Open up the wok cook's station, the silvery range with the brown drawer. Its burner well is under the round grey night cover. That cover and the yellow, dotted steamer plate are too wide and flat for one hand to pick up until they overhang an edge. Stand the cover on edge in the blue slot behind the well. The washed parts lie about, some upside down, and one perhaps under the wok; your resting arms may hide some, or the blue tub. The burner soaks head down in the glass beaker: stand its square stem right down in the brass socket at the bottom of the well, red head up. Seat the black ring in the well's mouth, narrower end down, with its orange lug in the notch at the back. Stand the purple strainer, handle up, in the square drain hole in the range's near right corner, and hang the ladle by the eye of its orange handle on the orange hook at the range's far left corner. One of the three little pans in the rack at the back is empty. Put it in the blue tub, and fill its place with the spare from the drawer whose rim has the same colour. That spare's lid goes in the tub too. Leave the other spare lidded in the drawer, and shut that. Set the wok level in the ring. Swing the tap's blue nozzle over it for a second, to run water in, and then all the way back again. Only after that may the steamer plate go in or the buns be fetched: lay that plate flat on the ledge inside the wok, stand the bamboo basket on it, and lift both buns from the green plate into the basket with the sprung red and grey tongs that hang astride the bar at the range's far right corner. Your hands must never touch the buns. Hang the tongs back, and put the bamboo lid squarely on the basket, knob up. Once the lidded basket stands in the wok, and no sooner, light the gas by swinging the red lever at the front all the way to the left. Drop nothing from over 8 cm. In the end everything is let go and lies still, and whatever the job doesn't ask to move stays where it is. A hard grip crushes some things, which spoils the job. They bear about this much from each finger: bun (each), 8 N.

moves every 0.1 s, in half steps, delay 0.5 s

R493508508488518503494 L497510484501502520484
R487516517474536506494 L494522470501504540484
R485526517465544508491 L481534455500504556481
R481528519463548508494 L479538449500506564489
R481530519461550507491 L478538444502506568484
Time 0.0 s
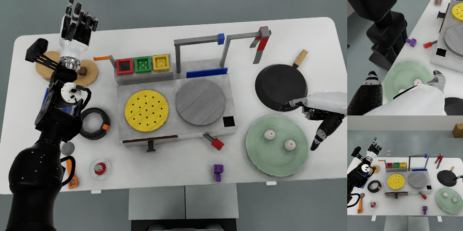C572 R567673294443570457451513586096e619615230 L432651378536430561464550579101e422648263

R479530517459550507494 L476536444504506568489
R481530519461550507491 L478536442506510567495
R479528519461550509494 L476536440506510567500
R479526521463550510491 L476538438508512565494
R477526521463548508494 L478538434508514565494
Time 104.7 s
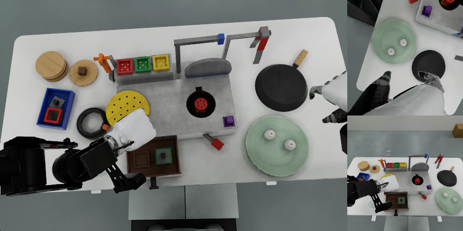C572 R577663303484599502459491591051e619604215 L471690290493599508585502552015e412589259

L514532433492524493500
L508518464496512496500e494526506
L501508488e492514499
hold
hold
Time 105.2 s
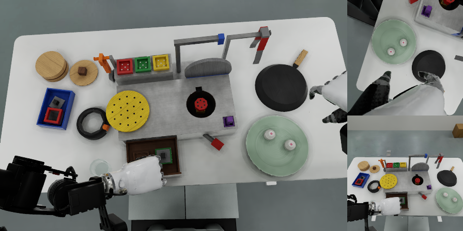C572 R577663303484599502459491591051e619604215 L477699263508600503598492516009e409598261

hold
hold
L499514514
L498528526
L497522548506498500500
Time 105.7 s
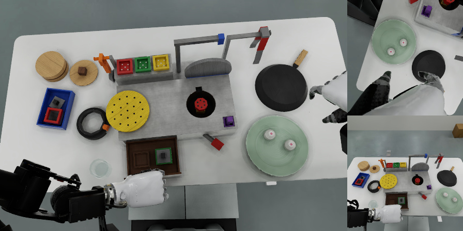C572 R577663303484599502459491591051e619604215 L478702256510599500599490509009e409603263

L496508562512496501500
L493502574514494501500
L493500574512494503500
L493498574512494503500
L495498574514496501500e496504498
L496498558510498501500e494506498
L493500542506496500500
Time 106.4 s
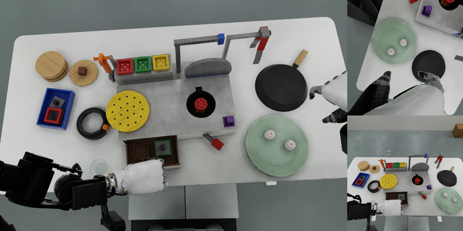C572 R577663303484599502459491591051e619604215 L477706266510599505599490510009e409605264

L496500528
L496500524
L499500514
L499500508
L499498508
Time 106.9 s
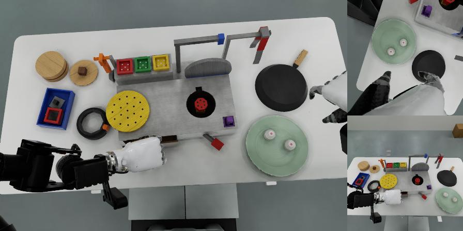C572 R577663303484599502459491591051e619604215 L476706282508599514599490512009e409605264

L499498508
L499498508
L499498508
L499498508
L499498508
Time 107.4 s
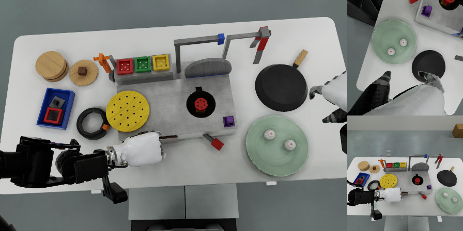C572 R577663303484599502459491591051e619604215 L476706285508599514599490512009e409605263

L499498508
L499498508
L499498508
L499498508
L499498508
L492484495
L487470483500496500500
L456452497496488500512
L431442520492480499512
L409442540490474497513
L401448542488472497510e439472426
L393468547490468497512e444492434
L391484547490466497509
L389508543488468497506
L393522541488470497500
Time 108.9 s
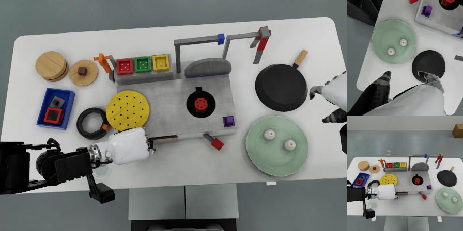C572 R577663303484599502459491591051e619604215 L466697286507599510597491523014e402598256

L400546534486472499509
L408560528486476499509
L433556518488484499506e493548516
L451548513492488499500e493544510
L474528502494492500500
